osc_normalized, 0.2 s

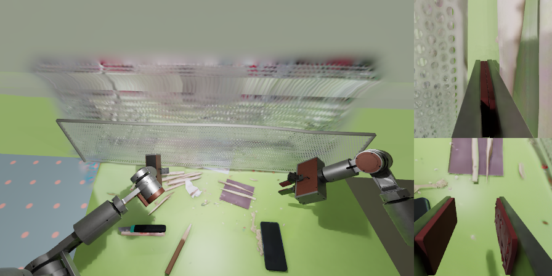R 468 -291 130, 20 54 -82, 94 -35 0, 30. L 624 231 32, 63 1 -78, -78 -7 -63, 0. Base. Camera 61 -1 814, 71 1 -71, 0 -100 -1

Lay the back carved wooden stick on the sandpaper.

[0.000, 0.000, 0.000, 0.000, 0.000, 0.000, 0.28, -0.012, 0.000, 0.004, -0.026, 0.065, -0.029, 1.00, 0.000, 0.000, 0.000]
